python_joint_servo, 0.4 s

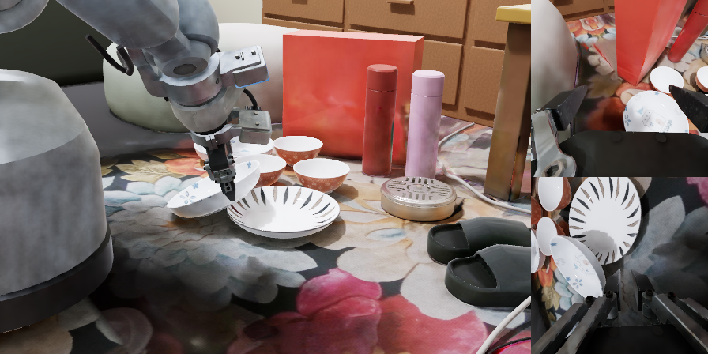R joints -89 38 -3 114 90 -12 29, 224 -160 106, 35 34 -87, -25 -87 -44, 16. L joints 92 -65 -46 -106 -18 24 22, 423 339 221, 79 -20 -58, -23 -97 2, 101. Camera -91 -918 444, 41 84 -36, 90 -44 0
right.servo_j([-1.557, 0.667, -0.059, 1.989, 1.575, -0.217, 0.506])
right.gripper.move(0.016)
left.servo_j([1.610, -1.129, -0.795, -1.847, -0.311, 0.415, 0.387])
left.gripper.move(0.101)

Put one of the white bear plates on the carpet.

right.servo_j([-1.583, 0.807, -0.221, 2.046, 1.259, -0.097, 0.666])
right.gripper.move(0.030)
